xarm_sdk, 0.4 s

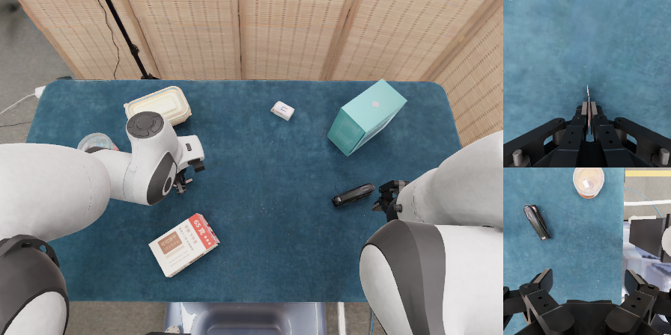R 329 -249 309, -1 0 -100, -100 1 1, 85. L 507 196 29, 0 0 -100, -92 -40 0, 3. Camera 228 -14 848, 38 1 -93, 4 -100 1
right.set_servo_cartesian([329.3, -249.0, 309.1, 179.5, 0.0, -90.6])
right.set_gripper_position(849)
left.set_servo_cartesian([507.5, 196.3, 29.3, -179.9, 0.1, -66.7])
left.set_gripper_position(26)

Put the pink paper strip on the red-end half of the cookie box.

left.set_servo_cartesian([487.9, 189.2, 100.6, -179.9, 0.1, -66.7])
left.set_gripper_position(4)
